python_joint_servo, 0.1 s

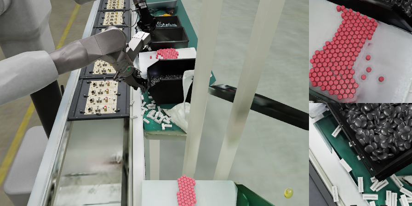R joints 47 68 -55 -109 38 54 38, 427 -218 106, 27 38 -88, 83 -55 2, 27. L joints -40 40 32 -101 -1 60 -68, 488 124 157, 29 -55 -79, -89 -45 -2, 17. Camera 430 -951 661, 5 76 -65, 100 -7 0
right.servo_j([0.817, 1.183, -0.955, -1.902, 0.667, 0.939, 0.666])
right.gripper.move(0.027)
left.servo_j([-0.693, 0.694, 0.556, -1.760, -0.022, 1.040, -1.180])
left.gripper.move(0.017)

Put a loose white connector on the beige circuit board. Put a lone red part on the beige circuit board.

right.servo_j([0.776, 1.161, -0.980, -1.868, 0.651, 0.887, 0.645])
right.gripper.move(0.015)
left.servo_j([-0.746, 0.707, 0.675, -1.721, -0.104, 0.993, -1.119])
left.gripper.move(0.016)
